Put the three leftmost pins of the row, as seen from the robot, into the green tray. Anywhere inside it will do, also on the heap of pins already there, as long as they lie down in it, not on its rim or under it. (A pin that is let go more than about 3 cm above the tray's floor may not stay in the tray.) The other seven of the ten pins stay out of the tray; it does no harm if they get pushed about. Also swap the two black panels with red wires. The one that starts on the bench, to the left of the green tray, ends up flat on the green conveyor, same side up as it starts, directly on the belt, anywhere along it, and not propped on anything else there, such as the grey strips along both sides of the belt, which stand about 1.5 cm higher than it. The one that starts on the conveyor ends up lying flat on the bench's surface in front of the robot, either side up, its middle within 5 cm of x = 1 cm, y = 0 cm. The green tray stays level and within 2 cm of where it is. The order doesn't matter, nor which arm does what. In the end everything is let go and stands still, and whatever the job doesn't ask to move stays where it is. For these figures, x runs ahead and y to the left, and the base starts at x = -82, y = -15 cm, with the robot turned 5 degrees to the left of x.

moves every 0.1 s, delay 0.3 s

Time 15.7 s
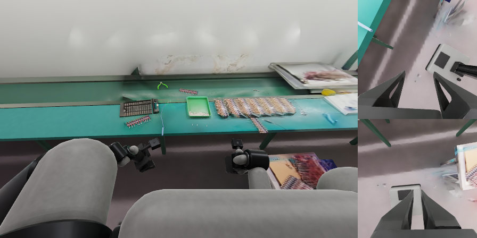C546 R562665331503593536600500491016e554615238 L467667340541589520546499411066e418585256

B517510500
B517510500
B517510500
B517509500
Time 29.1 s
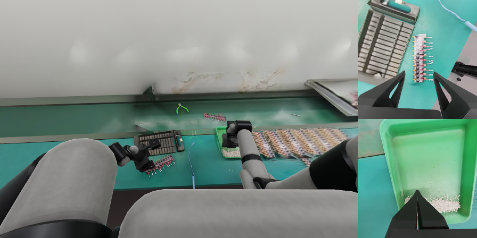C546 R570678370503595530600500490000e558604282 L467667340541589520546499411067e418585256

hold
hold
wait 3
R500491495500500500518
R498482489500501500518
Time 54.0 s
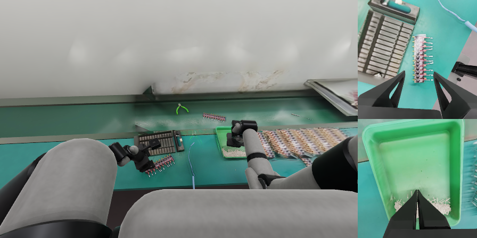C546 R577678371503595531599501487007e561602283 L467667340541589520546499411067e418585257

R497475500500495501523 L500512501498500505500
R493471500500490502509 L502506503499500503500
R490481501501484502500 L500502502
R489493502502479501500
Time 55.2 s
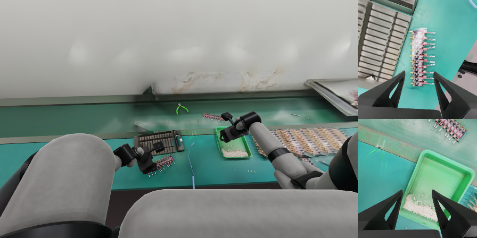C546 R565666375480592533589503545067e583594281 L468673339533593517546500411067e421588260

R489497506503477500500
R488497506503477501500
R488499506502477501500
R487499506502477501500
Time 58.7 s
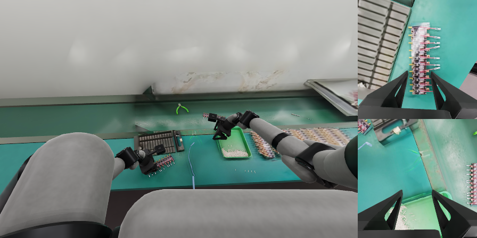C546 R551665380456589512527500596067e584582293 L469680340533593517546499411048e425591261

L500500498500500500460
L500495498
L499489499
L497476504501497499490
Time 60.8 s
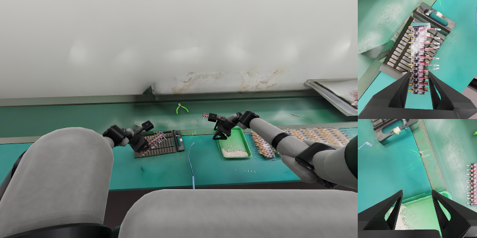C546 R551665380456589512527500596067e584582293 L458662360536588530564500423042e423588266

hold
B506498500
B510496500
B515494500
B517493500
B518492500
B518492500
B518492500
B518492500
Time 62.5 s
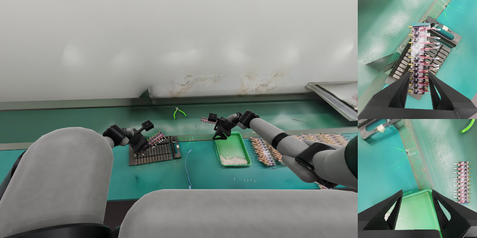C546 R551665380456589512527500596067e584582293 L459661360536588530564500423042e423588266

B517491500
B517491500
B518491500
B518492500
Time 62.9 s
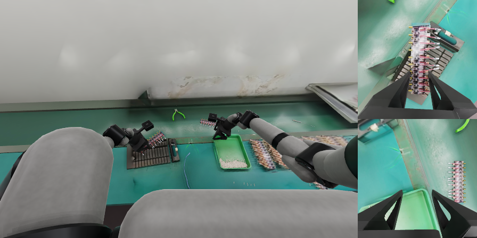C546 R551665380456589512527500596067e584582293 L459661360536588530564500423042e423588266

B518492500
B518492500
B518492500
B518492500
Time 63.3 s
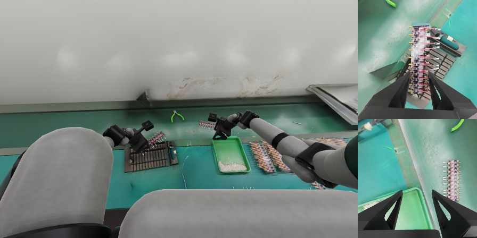C546 R551665380456589512527500596067e584582293 L459661360536588530564500423042e423588266

B518491500
B517491500
B517491500
B517492500
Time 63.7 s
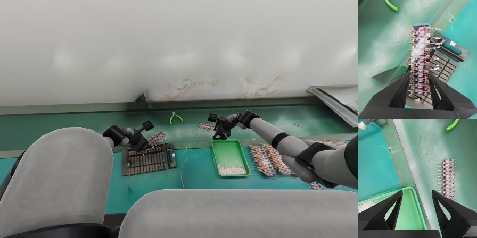C546 R551665380456589512527500596067e584582293 L459661360536588530564500423042e423588266

B518492500
B518492500
B518492500
B518491500
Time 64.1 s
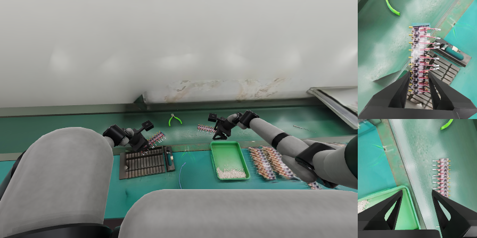C546 R551665380456589512527500596067e584582293 L459661360536588530564500423042e423588266

B517491500
B517491500
B517492500
B518492500
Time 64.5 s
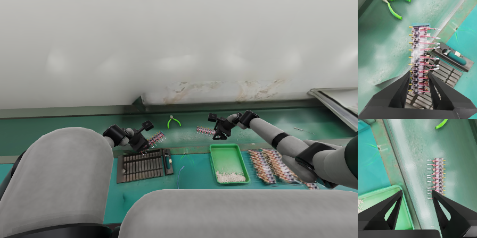C546 R551665380456589512527500596067e584582293 L459661360536588530564500423042e423588266

B518492500
B518492500
B518492500
B518492500
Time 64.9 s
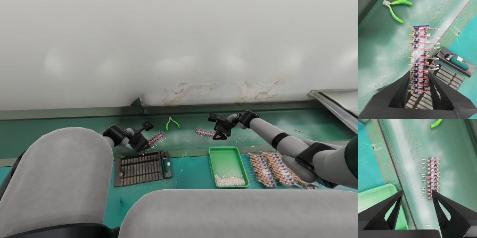C546 R551665380456589512527500596067e584582293 L459661360536588530564500423042e423588266

B517491500
B517491500
B517491500
B518492500
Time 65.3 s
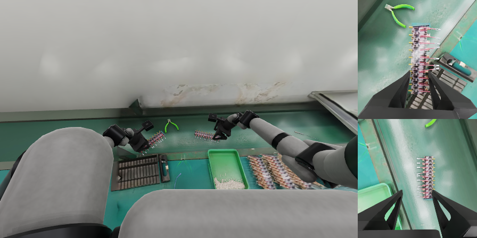C546 R551665380456589512527500596067e584582293 L459661360536588530564500423042e423588266

B513494500
B509496500
B505498500
hold
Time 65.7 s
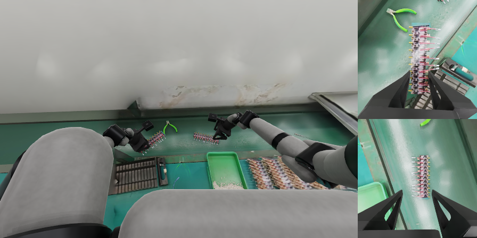C546 R551665380456589512527500596067e584582293 L459661360537588530564500423042e423588266

hold
hold
hold
L494507505499500501490
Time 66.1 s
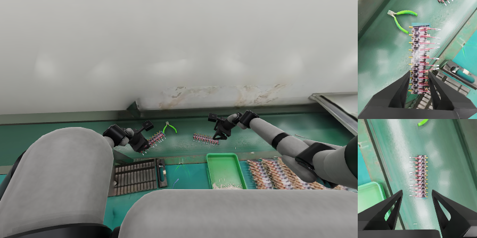C546 R551665380456589512527500596067e584582293 L459661360537588530564500423042e424588266

L489514511498500502490
L482522519497500504490
L481525525497501505490
L483524524498501504490
L489522520498501503490
L497520512
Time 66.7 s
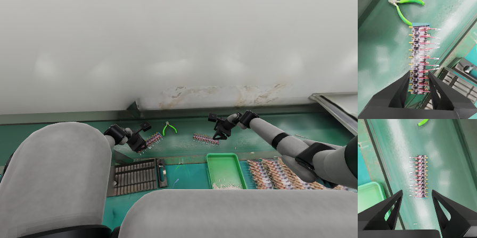C546 R551665380456589512527500596067e584582293 L454667364534590527564498424042e426589270

L502518507
L503512504
L500506503
L499502504
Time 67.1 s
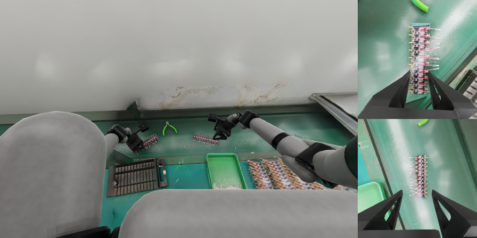C546 R551665380456589512527500596067e584582293 L447679370530593523564498424042e434589281

L498502503
L499501503
L499500502
L499499502
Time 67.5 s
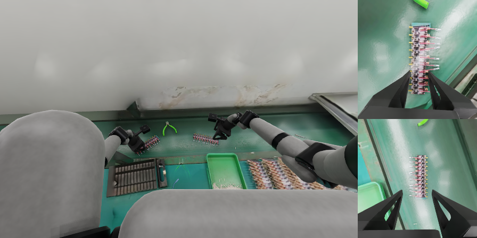C546 R551665380456589512527500596067e584582293 L448682371531592523564498423042e437590283

L499499502
L498499502
L498499502
L498499502
L498499502
L498499502
L499499501
hold
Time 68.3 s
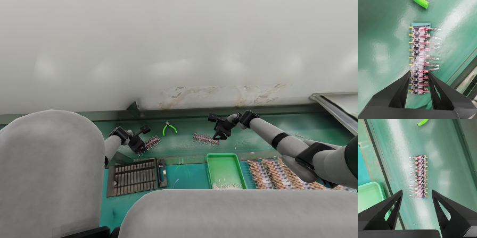C546 R551665380456589512527500596067e584582293 L448683371531592523564498423042e438590283

hold
R500506500 L500499500500500501519
R500512500 L500498500500500501519
R499521500 L500489500500500501517
R500525501500500499500 L500482499
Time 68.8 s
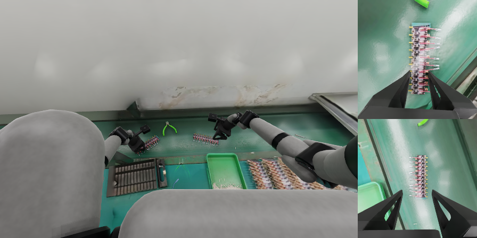C546 R551666380456589512527500596067e584582293 L448683371530592523564498423042e438590283

R498520499 L499471497502500497500
R495511500 L499464495503500494500
R497502504 L496474493502500496500
R499500503 L495485492500499498500
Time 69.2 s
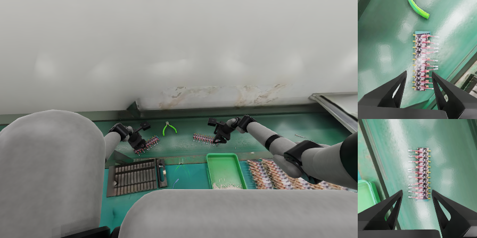C546 R552675379457590510527502596067e578583295 L449675374530592526563501423059e435589282

L500497491
R501499502 L503502493
R501499502 L501503495
L501503495
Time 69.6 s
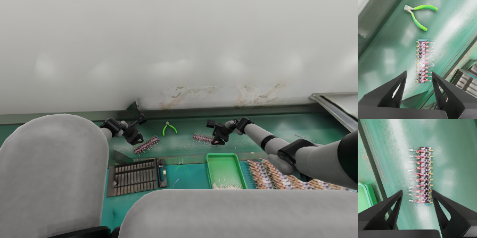C546 R551676379457590510526502596067e576583297 L447665374534589530563502423059e428586277

R500499502 L501503495
R501499501 L502503495
R501499501 L502503496
L502503496
L501502496
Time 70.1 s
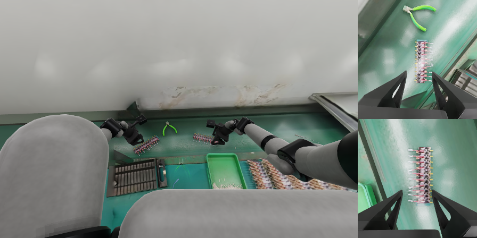C546 R551676379457590511526501596067e575583297 L448665373534589530563502423059e428587276

L501502496
L501502497
L501501497
L501501497
L501501497
L501501497
L501501497
L501501498
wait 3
R500501502
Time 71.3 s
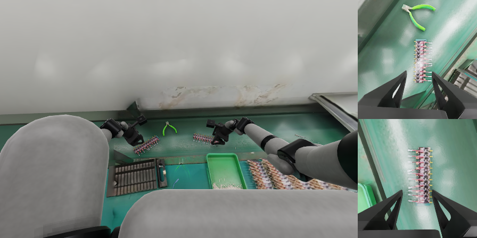C546 R551676379457590511527501596067e575583297 L448665372535589529564500423059e428587276

R500503505
R500503504
R496502504
R498502505
R497502503
R493504501499498500500
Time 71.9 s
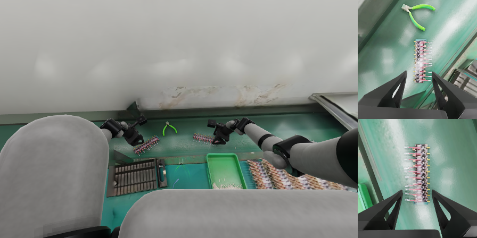C546 R553678381457590512528501596067e572582299 L448665372535589529564500423059e428587276

R494506501
R493508498
R496507501
R497508502 L499502500
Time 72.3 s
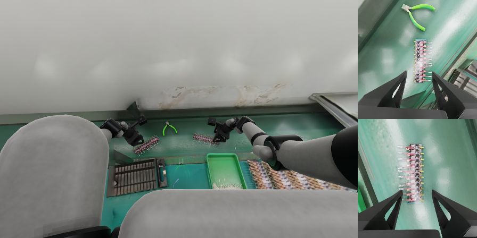C546 R554677384459590514528498596067e566583301 L448665372535589529564500423059e428587276

R499507501 L499502500
R499508500 L498502500
R499508499 L498501501
R499507499 L498500502
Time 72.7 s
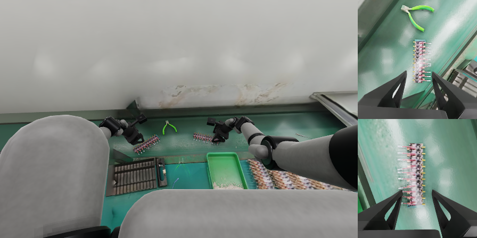C546 R553677384458590513527499596067e564584301 L449662372535589529564500423059e426585276

R498503500 L498500501
R498503499 L498499502
R499502499 L498499502
R499501499 L499499502
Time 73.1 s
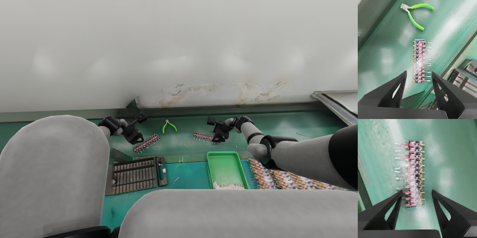C546 R553677385458590513527499596067e563584302 L448661372535589528564499423059e426585275

R498501498 L499499502
R499502498 L498499502
R499501499 L498499502
R499501499 L498499502
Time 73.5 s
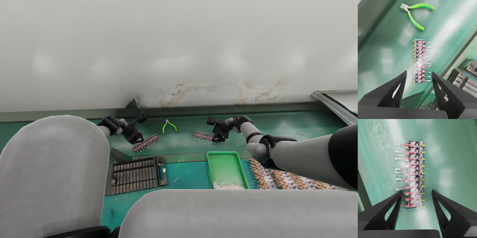C546 R553677385458590513527499596067e563584302 L448660372535589528564499423059e426585275

R499502499 L499499502
R499502498 L499499502
R499502498
R499501498
R499501498
R499502498
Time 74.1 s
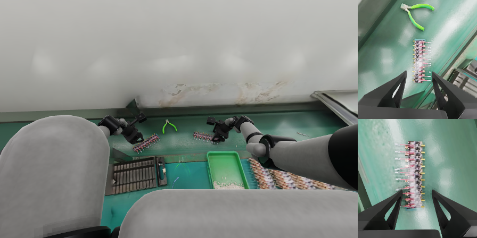C546 R552677385458590513527499596067e563584302 L448660372535589528564499423059e426585275

hold
hold
hold
R499501499499500501460
R499501500499500500460
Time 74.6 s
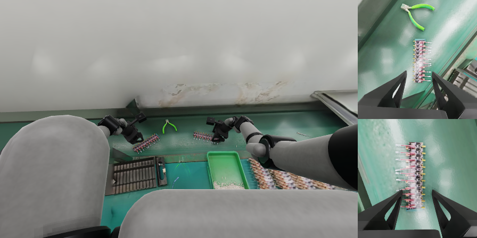C546 R552677385458590513526499596067e563584302 L448660372535589528564499423059e426585275

R500502499499500500460
R501502500500500500460
R501501500500500500460
R501502500500499499460
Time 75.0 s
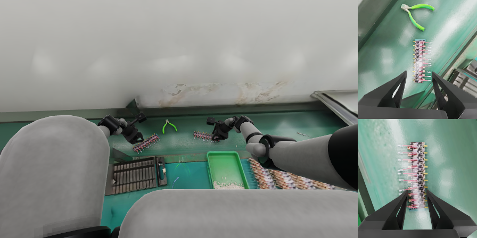C546 R552677385458590512526500596042e562584302 L448660372535589529564499423059e426585275

R501498500
R500495500500499501490
R500487500501500502490
R501480500501500503490
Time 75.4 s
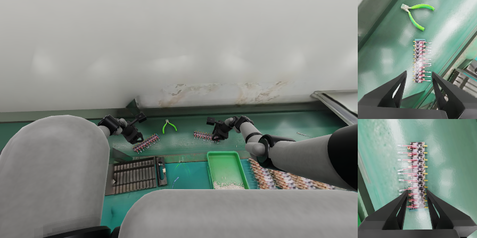C546 R552677385458590512527500596042e562584302 L448660372535589529564499423059e426585275

R500471501501500504490 L501498499
R502467501501501505490 L503496500
R503473496501501505490e522521471 L502499500
R503485490499501505490e521511481
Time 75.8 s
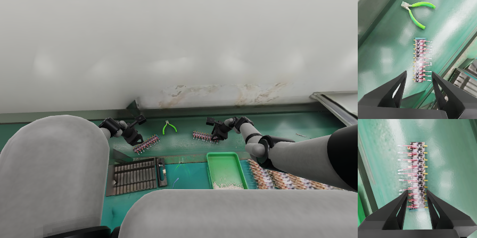C546 R551675385454588512525499597042e563586300 L448664372535589528564499423059e427586276

R509494492
R508497498
R502498500
R501498501
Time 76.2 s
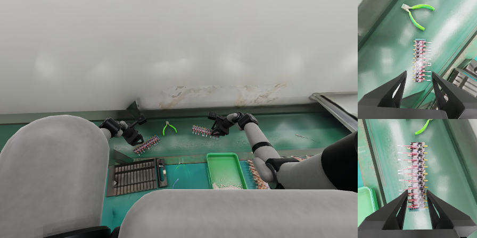C546 R549666385448584514524499597042e568594291 L448664372536589528564499423059e427586276

R501497501
hold
hold
hold
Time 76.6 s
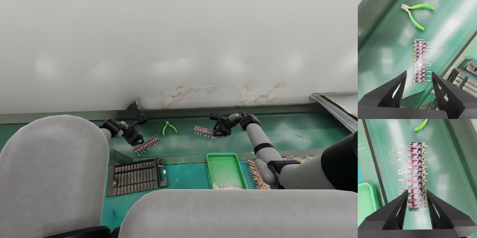C546 R551666384449585514525499597042e569595290 L448664372536589528564499423059e427586276

B496500500
B492502500
B487504500
B484505500
B482506500
B482507500
B482507500
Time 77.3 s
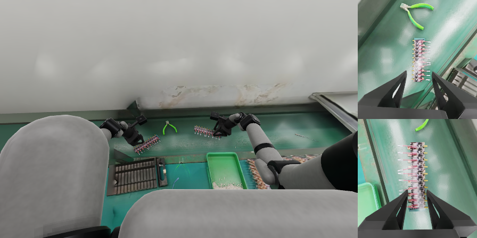C546 R552666384449585514526500597042e569595290 L448664372536589528564499423059e427586276

B482507500
B482507500
B482507500
B482507500
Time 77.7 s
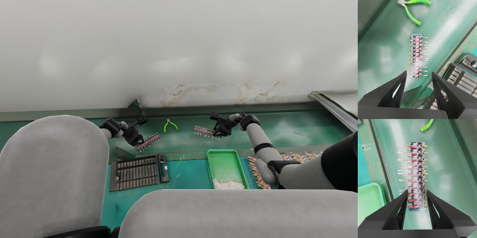C546 R552666384449585514526500597042e569595290 L448665372536589528564499423059e427586276

B483507500
B483507500
B483507500
B482507500
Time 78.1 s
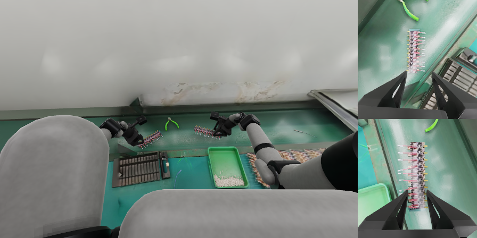C546 R552666384449585514526500597042e569595290 L448665372536589528564499423059e427586276

B482507500
B482507500
B482507500
B482507500
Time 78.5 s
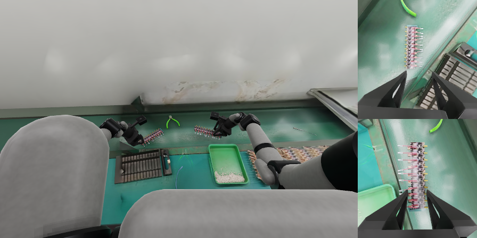C546 R552666384449585514526500597042e569595290 L448665372536589528564499423059e427586276

B482507500
B483507500
B483507500
B487505500
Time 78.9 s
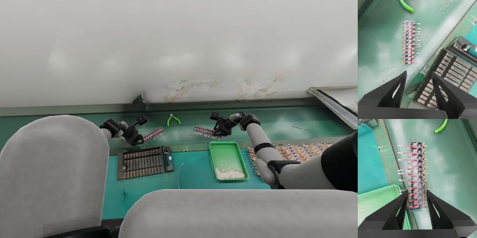C546 R552666384449585514526500597042e569595290 L448665372536589528564499423059e427586276

B491504500
B495502500
hold
hold
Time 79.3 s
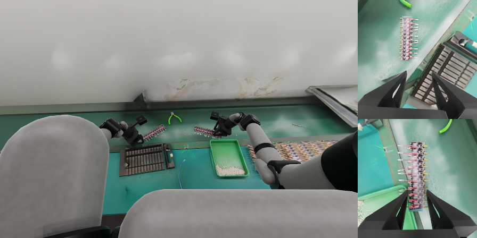C546 R552666384449585514526500597042e569595290 L448665372536589528564499423059e427586276

hold
Re512491503
Re524482506
R505500501e527474511
R512502500e522471513
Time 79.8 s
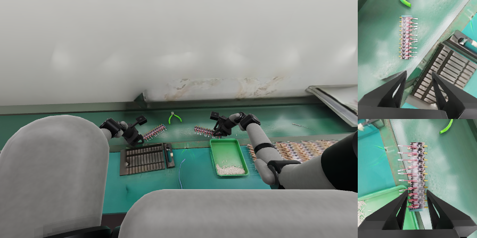C546 R551665384448584514526500597042e570594290 L448665372536589528564499423059e427586276

R511501501
R508498503
R504499501
hold
